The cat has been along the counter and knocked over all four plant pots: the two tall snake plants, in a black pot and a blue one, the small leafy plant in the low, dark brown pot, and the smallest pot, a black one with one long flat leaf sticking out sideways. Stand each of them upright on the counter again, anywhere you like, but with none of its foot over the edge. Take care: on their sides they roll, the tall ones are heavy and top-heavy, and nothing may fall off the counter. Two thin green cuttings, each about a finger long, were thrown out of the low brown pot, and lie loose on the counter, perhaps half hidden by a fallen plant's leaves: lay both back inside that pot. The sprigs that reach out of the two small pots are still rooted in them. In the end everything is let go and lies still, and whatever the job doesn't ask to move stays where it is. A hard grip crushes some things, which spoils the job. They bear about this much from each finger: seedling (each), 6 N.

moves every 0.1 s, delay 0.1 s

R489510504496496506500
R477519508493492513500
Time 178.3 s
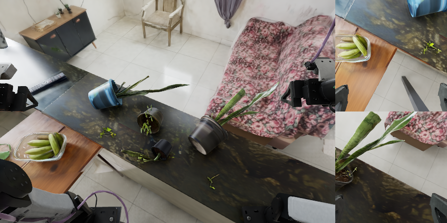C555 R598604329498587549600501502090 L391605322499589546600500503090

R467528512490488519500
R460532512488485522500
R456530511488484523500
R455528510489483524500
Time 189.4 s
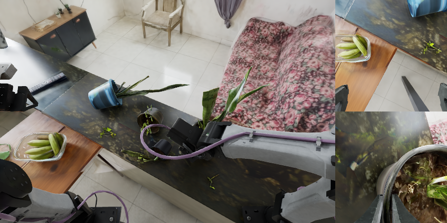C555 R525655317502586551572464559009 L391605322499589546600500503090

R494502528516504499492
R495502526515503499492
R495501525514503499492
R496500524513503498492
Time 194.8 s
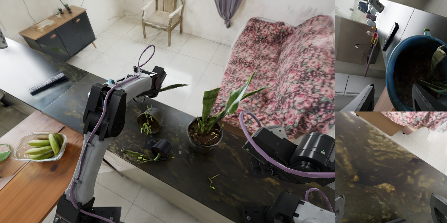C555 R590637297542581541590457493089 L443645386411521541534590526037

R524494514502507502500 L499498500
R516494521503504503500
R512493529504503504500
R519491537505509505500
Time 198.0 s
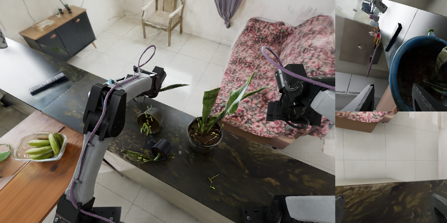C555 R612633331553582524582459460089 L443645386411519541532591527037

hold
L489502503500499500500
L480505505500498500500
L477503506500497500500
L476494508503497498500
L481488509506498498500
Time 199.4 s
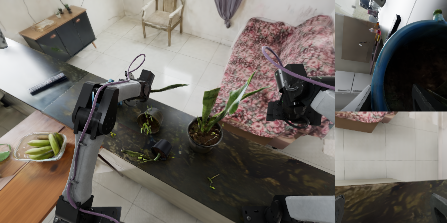C555 R612633331553582524582459460089 L430653386409520538529593522037

L495484507506500497500
L498483506506500497500
L498483505506499498500
L498483505506499498500
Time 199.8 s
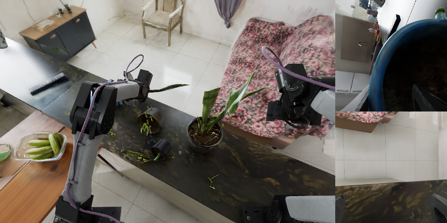C555 R612633331553582524582459460089 L429653386410520538530593522037

L498483505506499498500
L499483504506499498500
L499484504505500498463
L500490503504500499463
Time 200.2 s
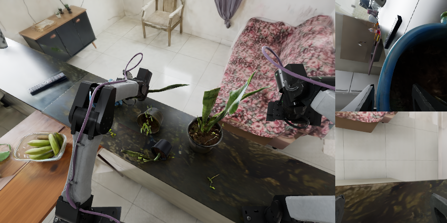C555 R612633331553582524582459460089 L429650387410520538532591526018

L500495501501500500484
L501499499501500501487
L501499499501499501487
L501499499501499501487
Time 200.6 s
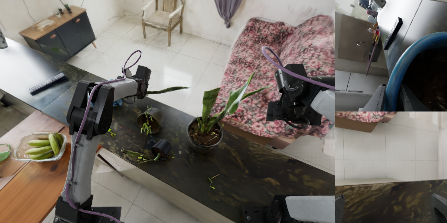C555 R612633331553582524582459460089 L429649388410521538532591526014

hold
hold
hold
hold
L494482499503500493490
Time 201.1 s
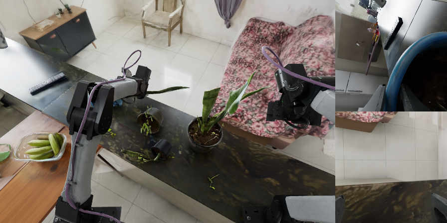C555 R612633331553582524582459460089 L429649387410521538533591526014

L489465497505500486490
L486452497508500478490
L483441497511500473490
L483438498514500472490
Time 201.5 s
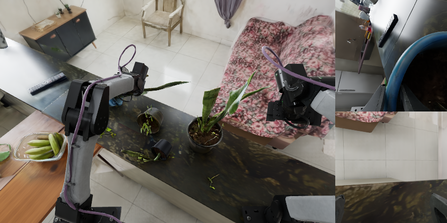C555 R612633331553582524582459460089 L426646386415536538547584526014

L485437498516499473490
L485441500518499474490
L484443502520498475490
L483446505522498476490
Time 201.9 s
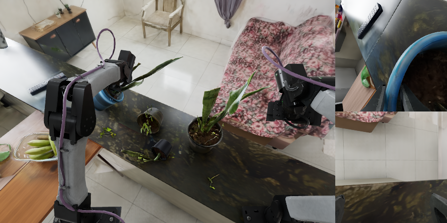C555 R612633331553582524582459460089 L422643384428559537569566530014

L483448506523498476490
L484453507523498475490
L485457508524499475490
L488461511525499474490
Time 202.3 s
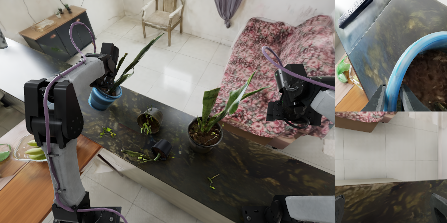C555 R612633331553582524582459460089 L416643381442573537581545538014

L490462514526500473490
L493463519528500472490
L496466523529501471490
L500470526530502470490
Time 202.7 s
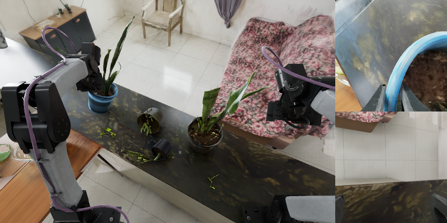C555 R612633331553582524582459460089 L409645377457582538586523546014

L503473528531503469490
L507472530530504471490
L510471532529505474490
L514469533527506481490
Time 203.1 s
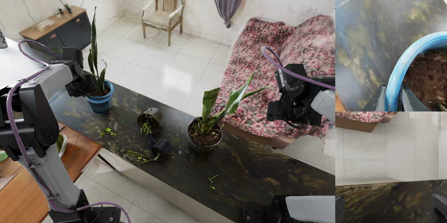C555 R612633331553582524582459460089 L404649376473586544584499554014

L517468532525507486490
L517468531523507491490
L516470530522507493490
L515473528521507494490
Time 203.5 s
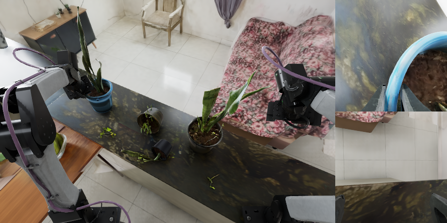C555 R612633331553582524582459460089 L404651377478585548583490555014

L514476527519507494490
L514479525518507495490
L513482524517507495490
L513485524516507495490
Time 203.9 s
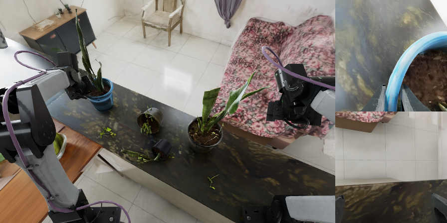C555 R612633331553582524582459460089 L405652378479583552583487554014

L513488522515507496490
L512491521514507496490
L512494520513507496490
L512497519512507497490
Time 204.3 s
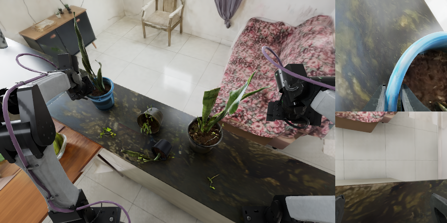C555 R612633331553582524582459460089 L405652379480581555583485554014

L511499518511507497490
L511500517510507497490
L511502516509507497490
L511505515509507497490
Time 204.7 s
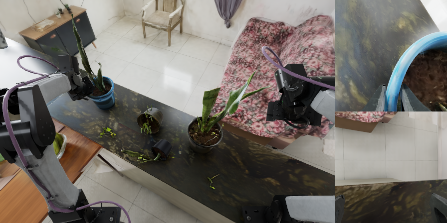C555 R612633331553582524582459460089 L405653380480580556583483553014

L511506515509507498490
L511506515508507498490
L511505514507507498490
L511505513507507498490
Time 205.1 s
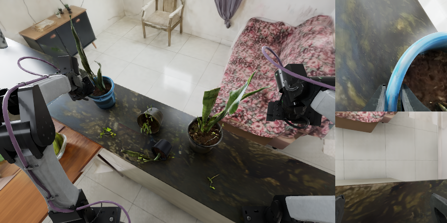C555 R612633331553582524582459460089 L405653380481579558583481553014

L511505513507507498490
L511505513507507498490
L510505513506507498490
L509505512506507499490
L509505512506507498490
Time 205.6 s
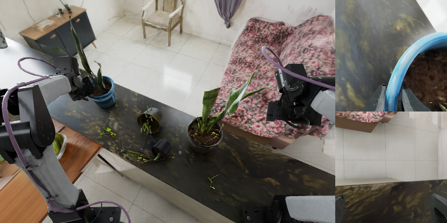C555 R612633331553582524582459460089 L405653381481579559583481552014

L505502506503503499523
L500500499499500500523
L500500499499500500519
L501502498
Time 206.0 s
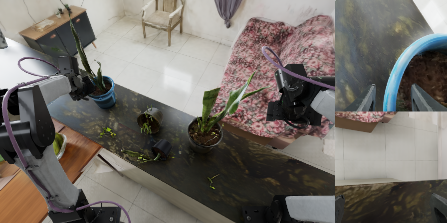C555 R612633331553582524582459460089 L405653381480578559583481553035

L501491495
L501480492
L503469485500502498500
L504458481502503497500
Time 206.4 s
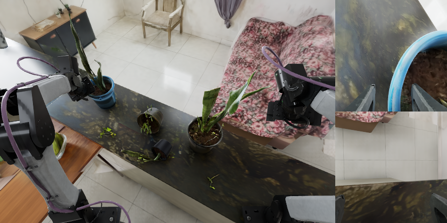C555 R612633331553582524582459460089 L405650379480579558582482554035

L513468472505502492500
L520485465507502487500
L523504462505502485500
L527513465506503482500
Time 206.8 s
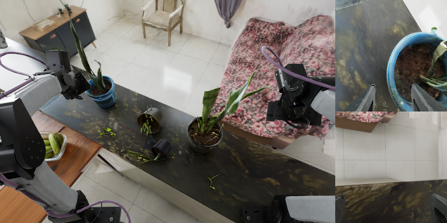C555 R612633331553582524582459460089 L409640369483576563580474554036

L529509470509503480500
L527504476510503482500
L530499478512503480500
L532498480513504478500
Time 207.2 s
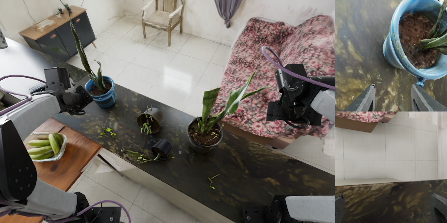C555 R612633331553582524582459460089 L416643358494573568574458552036

L528501483510504481500
L531501482509505480500
L535500482510506478500
L530501484508506482500
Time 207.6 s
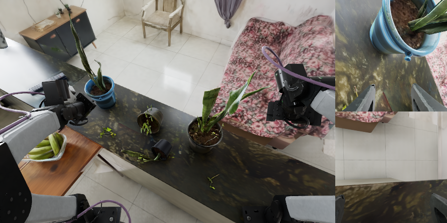C555 R612633331553582524582459460089 L423644351506567574565441548036

L534501484508507479500
L538500485509507477500
L544503479508509474500
L548502478507510472500
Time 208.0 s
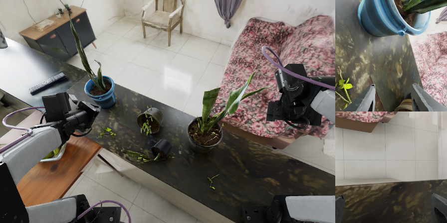C555 R612633331553582524582459460089 L431646345519560578552427544036

L549498481507512472500
L549498482506512471500
L550498483505513471500
L550497484504514471500
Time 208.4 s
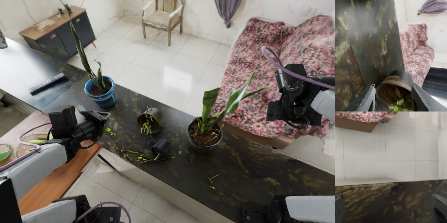C555 R612633331553582524582459460089 L444649339537550578533414538036

L550496487504515472500
L549497490502516473500
L547498493501516474500
L542495495501516477500
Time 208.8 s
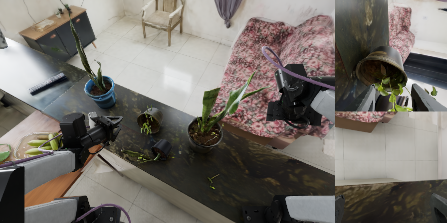C555 R612633331553582524582459460089 L457650337556538574514408537036

L536492496502514481500
L530491497503513484500
L526492497502512487500
L521495497502511490500
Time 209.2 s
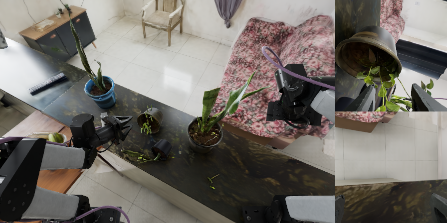C555 R612633331553582524582459460089 L466651338567529568501407538036

L519494498502510492500
L517493498503509493500
L516495498502509494500
L516497497502509494500
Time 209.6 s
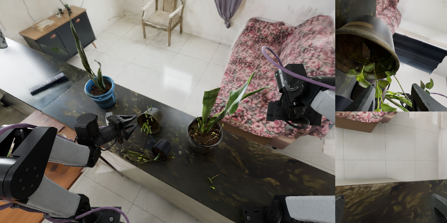C555 R612633331553582524582459460089 L469650340571524566497407538036

L515498497501509494500
L512498496502509496500
L509498494502508497500
L507498494502507498500
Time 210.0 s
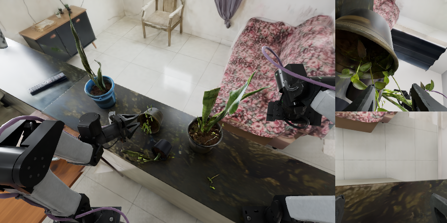C555 R612633331553582524582459460089 L471650341574521564494408538036

L506500493502506499500
L506501493501506499500
L506502493501506499500
L505502493501506500500
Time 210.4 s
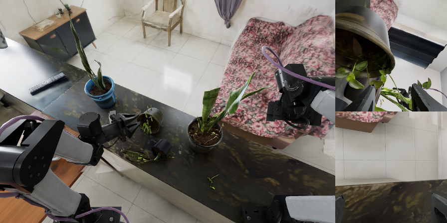C555 R612633331553582524582459460089 L472649340575520563494408538036

L504501495501504500500
L502500497
hold
hold
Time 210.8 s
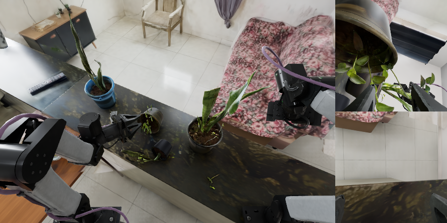C555 R612633331553582524582459460089 L473649339578519560494407537036

hold
hold
hold
L507502508
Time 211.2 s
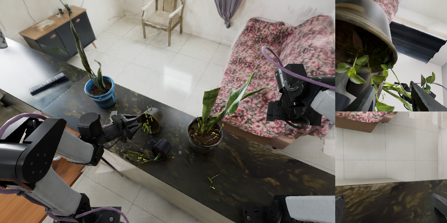C555 R612633331553582524582459460089 L473649339578519560495407536036

L513503514
L515501519
L511499521
L507499519500496499500
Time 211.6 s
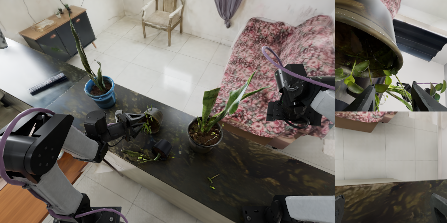C555 R612633331553582524582459460089 L478651342579520558497407537036

L506501517499496499500
L504500512499497499500
L502499512500497499500
L502498512500497499500
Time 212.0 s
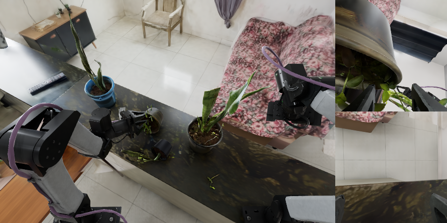C555 R612633331553582524582459460089 L480651345579520558497407537036

L503500512499497499500
L504500512
L504500512
L502500510499497499500
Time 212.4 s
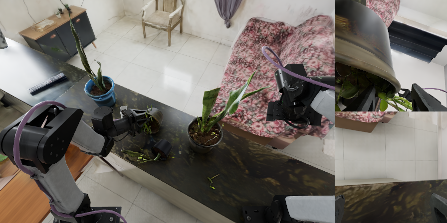C555 R612633331553582524582459460089 L481652348578520559497407537036

L501499507
L499498505
L499498505
L499498505
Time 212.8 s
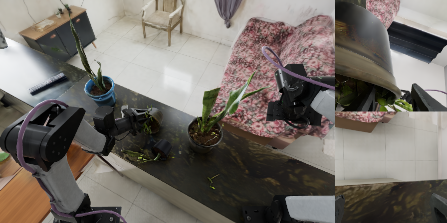C555 R612633331553582524582459460089 L481652348578520559497407537036

L499498505
L499498504499498499465
L500498503500499499465
L500499501500500500485
